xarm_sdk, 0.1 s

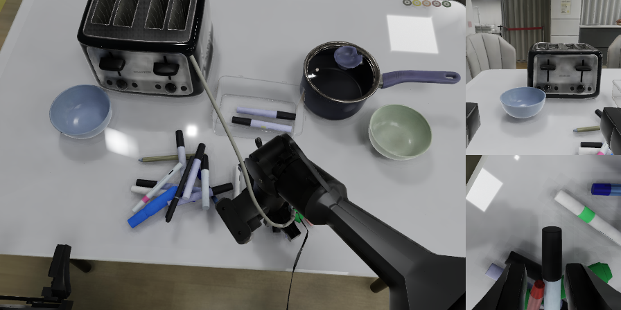R 286 -66 67, -3 0 -100, 83 56 -3, 25. L 181 284 193, 100 -3 4, -2 -100 -5, 88. Camera 111 -14 692, 42 1 -91, 3 -100 0
right.set_servo_cartesian([285.8, -66.1, 66.7, -178.5, -0.7, 124.3])
right.set_gripper_position(246)
left.set_servo_cartesian([181.3, 284.5, 193.4, -53.6, -86.5, -127.8])
left.set_gripper_position(850)

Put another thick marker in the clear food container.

right.set_servo_cartesian([289.2, -63.1, 44.7, -179.7, -0.9, 124.8])
right.set_gripper_position(251)
